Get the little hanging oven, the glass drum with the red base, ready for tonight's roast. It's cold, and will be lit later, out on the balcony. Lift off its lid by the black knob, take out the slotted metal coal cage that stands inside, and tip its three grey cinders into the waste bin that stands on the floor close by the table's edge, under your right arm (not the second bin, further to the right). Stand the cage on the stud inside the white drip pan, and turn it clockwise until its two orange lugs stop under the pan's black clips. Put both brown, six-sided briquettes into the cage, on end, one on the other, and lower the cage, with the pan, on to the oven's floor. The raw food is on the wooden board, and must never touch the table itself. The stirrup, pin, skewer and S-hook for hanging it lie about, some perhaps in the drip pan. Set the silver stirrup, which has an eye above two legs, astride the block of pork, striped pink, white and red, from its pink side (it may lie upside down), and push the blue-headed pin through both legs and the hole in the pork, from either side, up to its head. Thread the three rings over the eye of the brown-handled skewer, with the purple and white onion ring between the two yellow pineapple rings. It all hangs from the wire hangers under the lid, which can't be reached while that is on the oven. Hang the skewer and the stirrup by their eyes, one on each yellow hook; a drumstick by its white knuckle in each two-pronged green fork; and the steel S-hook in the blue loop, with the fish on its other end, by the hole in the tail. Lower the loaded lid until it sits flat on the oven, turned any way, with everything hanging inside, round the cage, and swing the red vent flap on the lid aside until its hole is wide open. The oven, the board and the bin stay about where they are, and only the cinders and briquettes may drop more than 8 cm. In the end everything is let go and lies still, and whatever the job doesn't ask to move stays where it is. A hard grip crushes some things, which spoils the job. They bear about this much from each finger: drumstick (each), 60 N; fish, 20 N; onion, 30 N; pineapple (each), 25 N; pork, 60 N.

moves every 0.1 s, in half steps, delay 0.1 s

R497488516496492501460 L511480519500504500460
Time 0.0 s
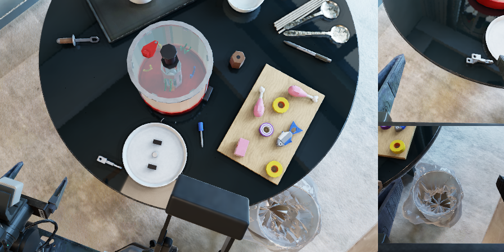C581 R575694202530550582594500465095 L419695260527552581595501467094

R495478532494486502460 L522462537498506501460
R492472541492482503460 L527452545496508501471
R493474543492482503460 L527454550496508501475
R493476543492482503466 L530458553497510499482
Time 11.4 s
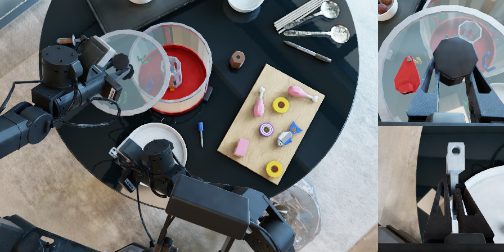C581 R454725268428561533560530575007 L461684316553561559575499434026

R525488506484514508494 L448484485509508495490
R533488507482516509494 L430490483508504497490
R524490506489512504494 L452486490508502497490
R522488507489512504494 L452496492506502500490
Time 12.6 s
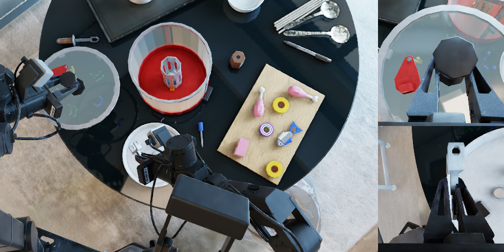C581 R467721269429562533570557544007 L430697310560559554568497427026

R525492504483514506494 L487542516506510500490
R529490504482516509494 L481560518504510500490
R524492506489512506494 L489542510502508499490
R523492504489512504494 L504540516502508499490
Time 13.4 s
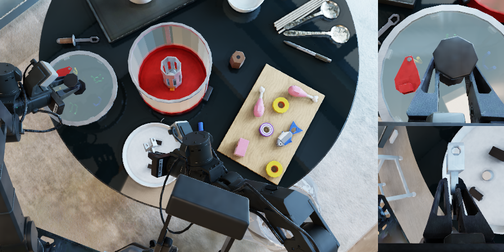C581 R475720270430563533570569518007 L427719316563560550564497423026

R536490504476522511494 L515536507506506498490
R546490509473526512494 L513534501
R548488510472526510494 L510518498
R547490506472524510494 L511506500
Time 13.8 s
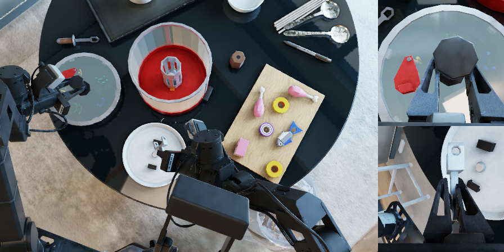C581 R482718271430564532565575493007 L428724318564558550562500422026

R545490507473524512494 L510508498
R545492507473526512494 L510504498501502497516
R547492506472526510494 L510502498501502497516
R547492506472524510494 L510500498500502500514
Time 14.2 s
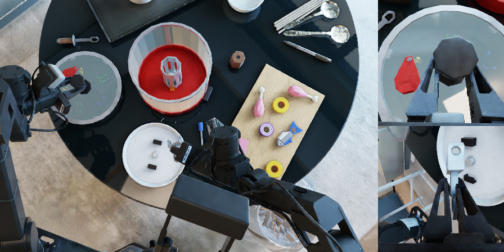C581 R490717272430564531556576467007 L428724319565556551561501421039

R546492509473526512494 L509500497
R546494509473526512494 L509500497
R547494506473526512494 L509500497
R547494506472526510494 L506498498
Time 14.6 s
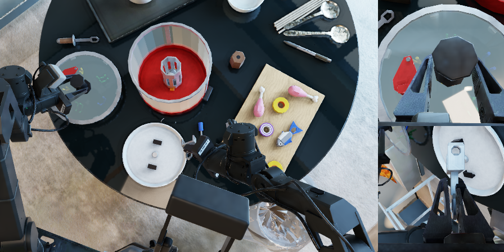C581 R498717273430564530541571443007 L429725318565557551561500421040

R548494508472526510494
R546494509473524512494
R546496509473526512494
R547496511473526512494
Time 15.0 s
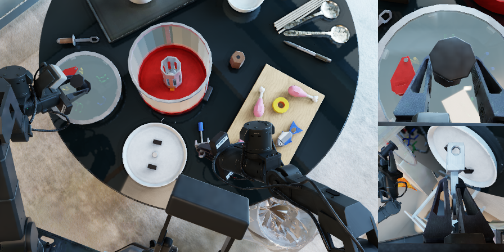C581 R506717273430565529524560423007 L429725318565557550561500421040

R546494509473526512494
R547496511472526510494
R547496511473526512494
R547498511473526512494
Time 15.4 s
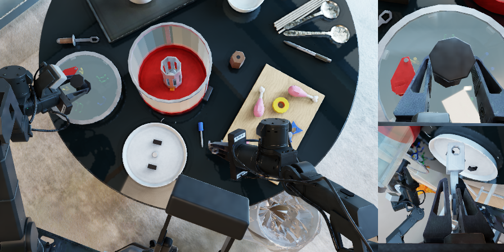C581 R514717274429565527505543410007 L429725318565557550561500421040

R546502509474526510494
R546502509474526510494
R545502507473526512494
R543504507474524512494
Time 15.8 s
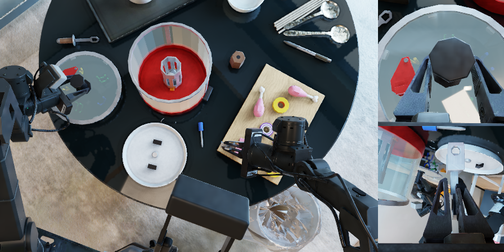C581 R523719275429565527485524404007 L429725318565557550561500421040

R537504508477520508494
R528502507483516506494
R517500505491510503494
R514502503491508503494
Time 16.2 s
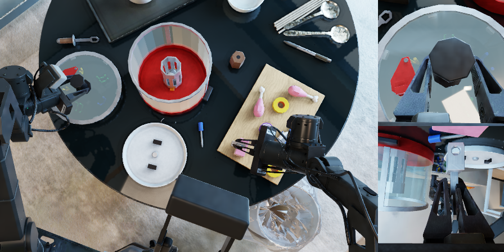C581 R528719276429565527474512404007 L429725318565557550561500421040

R514502503491508505494
R518502504491510503494
R518502504489510504494
R518502504489510504494
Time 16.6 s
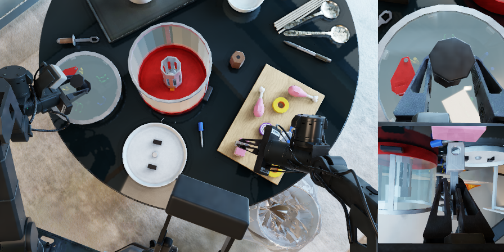C581 R531719276428564527469504405007 L429725318565557550561500421040

R515502505491508503494
R507500502496504501494
hold
hold
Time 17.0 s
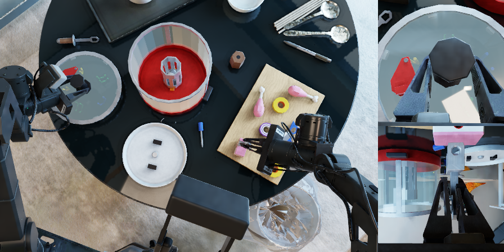C581 R532720277428564527466500406007 L429725318565557550561500421040

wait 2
R497500497 L477500483
R492502495499498496494 L453500464
R491504493 L450502469
R494506496 L476474481499496503508
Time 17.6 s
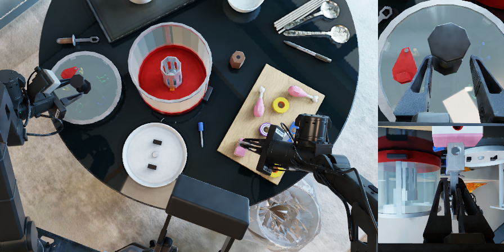C581 R532720276429565525466499406007 L423724314565557550561501421040

R502510499499500498494 L495444487499498503508
R504508499 L502444493503500501505
R502506499 L511444502503500501512
R502504499 L520444503497500503512
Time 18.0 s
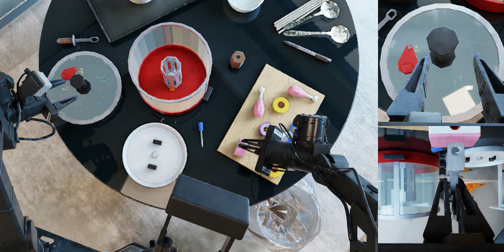C581 R531720276429565526466500406007 L424715311564559549562498421056

R500504500 L529426509500500504507
L523440511
L524448506501500502507
L529446504496498501507
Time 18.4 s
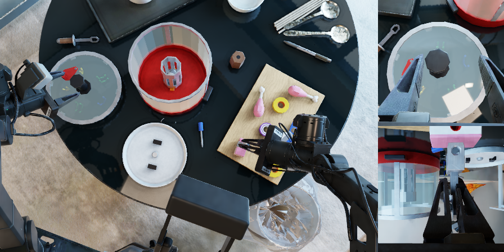C581 R532721276429565526466500406007 L429704312563561548562499421064

L537430508
L527444509
L529452509499500503500
L537448508495498504500
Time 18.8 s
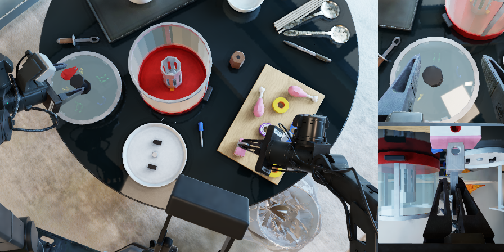C581 R532721276429566526466500406007 L434695313562562548562499422066

L548436510497500503500
L538446510
L541458508501502502500
L550462509498500505500
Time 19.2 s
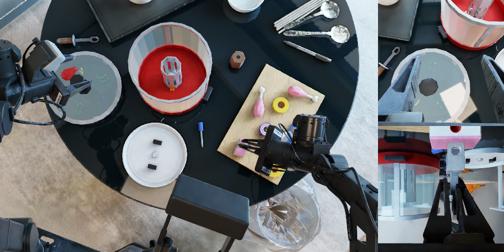C581 R532721276429566526466500406007 L441685314560564548562501422066

L564454511495500504500
L547462511
L553478510498502501500
L562494511496500506500
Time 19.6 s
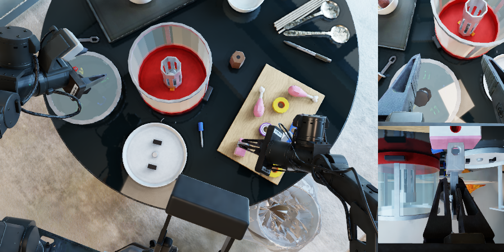C581 R532721276429566526466500406007 L451679316557567547563501423066

L582496508493502505500
L557498509
L552516508496502501500
L553534510495498504500
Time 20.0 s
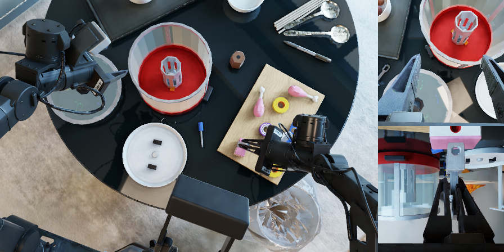C581 R532721276429566526466500406007 L462679318554570546564501423066

L569548509493502505500
L550534507494502502500
L541540506496500501500
L537554508497498503500
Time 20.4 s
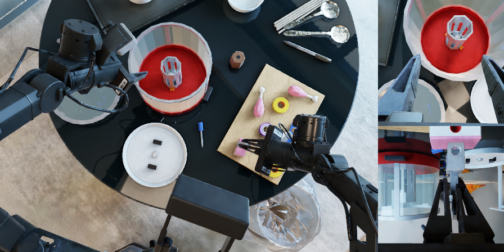C581 R532721276429566526466500406007 L473687320553573544564501423066

L543560506
L530554502494500502500
L523548500495500504500
L522542502
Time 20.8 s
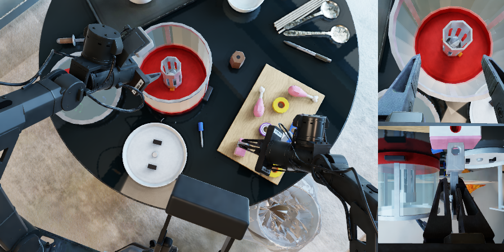C581 R532721276429566526466500406007 L478696320551575542563500423066

L520538503
L515534501496498501500
L511530500
L511522502
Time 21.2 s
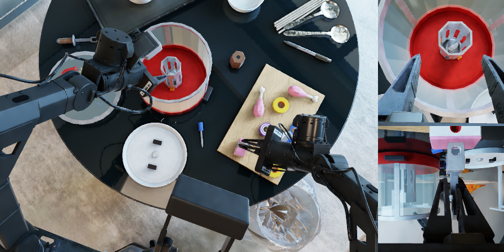C581 R532721276429566526466500406007 L481701321551575542563500423066

L510520503
L509518501
L509518501
L509520501498500501500
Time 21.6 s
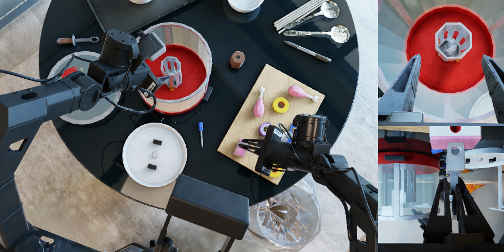C581 R532721276429566526466500406007 L483703321551575542564500423066

L504516500
L503510501
L503504501
hold
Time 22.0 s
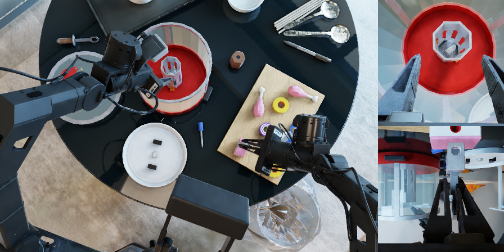C581 R532721276429566526466500406007 L483705321551576541563500423066

L500504500
L500506500
L500504500
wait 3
L512522508500498500500
R500500500502500499494 L521538516498496501500
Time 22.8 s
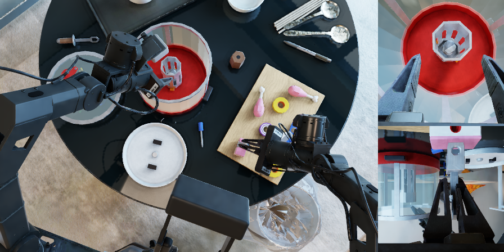C581 R532721276429566526466500406007 L484706322551575542564500423066

L519540510
R499502498 L516526509
R502504499 L515518512
R502508499 L516516515
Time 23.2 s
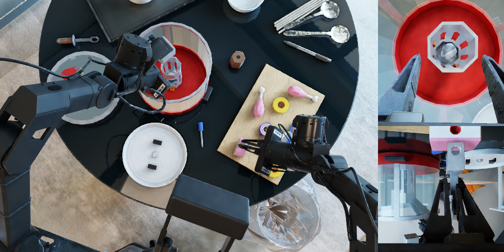C581 R532721276429566526466501406007 L487713324549577541565499424066

R500510500 L514516514
R500510500 L509518507
R500510500 L505506502500498500460
R500510500 L503498503502498499460
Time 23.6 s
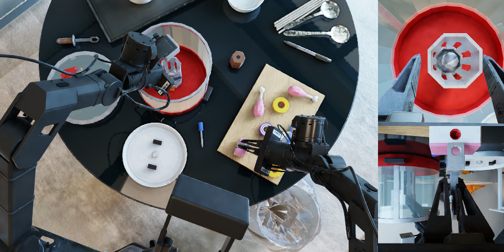C581 R531723276429566526466501406007 L488716325549577541565499424053

R502514499 L503496501502500499472
R501518497 L503496501502500499476
R501514497 L503496501502500499475
R499512498 L501496502502502499475
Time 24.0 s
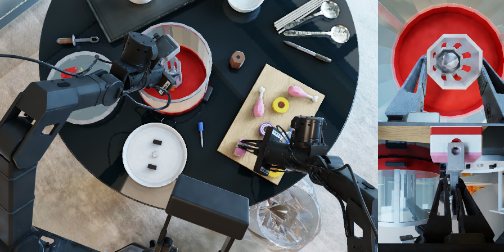C581 R532725276430566526466501406007 L489716326549577542566499425050

R500512500
R500510500
R502508499
R502504499
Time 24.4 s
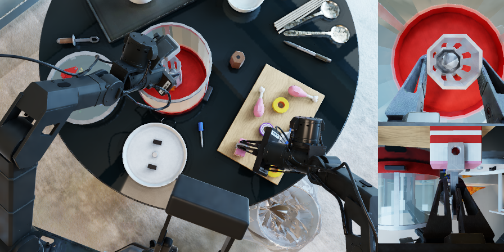C581 R531726276430566526466501406007 L489716326549577542566499424050

R502504499
hold
R502504499
hold
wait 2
